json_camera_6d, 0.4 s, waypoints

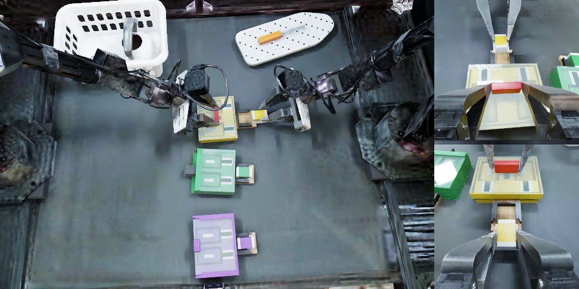R 117 -79 879, -81 28 52, -10 -93 36, 23. L -5 -74 861, 79 24 57, 0 92 -40, 38. Camera 831, 0 -34 -94
{"right": {"position": [0.117, -0.079, 0.879], "rotation": [-0.581, -0.236, -0.779, -0.098, -0.930, 0.355], "gripper": 0.023}, "left": {"position": [-0.005, -0.074, 0.861], "rotation": [0.618, -0.314, -0.721, 0.002, 0.917, -0.398], "gripper": 0.038}}

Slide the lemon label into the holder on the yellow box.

{"right": {"position": [0.106, -0.078, 0.878], "rotation": [-0.580, -0.235, -0.780, -0.100, -0.930, 0.354], "gripper": 0.000}, "left": {"position": [-0.005, -0.074, 0.861], "rotation": [0.617, -0.318, -0.720, 0.005, 0.916, -0.400], "gripper": 0.000}}
